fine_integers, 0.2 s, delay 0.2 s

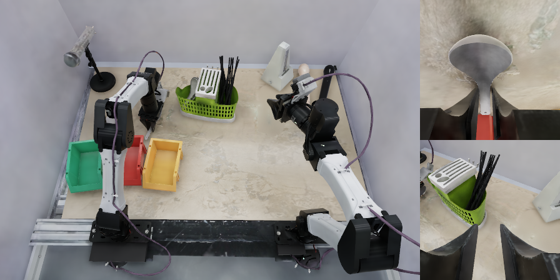R 368 -193 279, 86 50 -10, 51 -86 -1, 30. L 416 254 12, -2 0 -100, -27 -96 1, 14. Camera -152 11 975, 47 0 -88, 1 -100 0
36779,-19294,27884,-20265,-5463,-18285,3022,41579,25351,1238,31069,-4357,-302,1384

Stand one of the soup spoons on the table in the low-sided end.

36788,-19308,27882,-20253,-5472,-18320,3053,41264,25379,2517,31039,-4497,-386,0
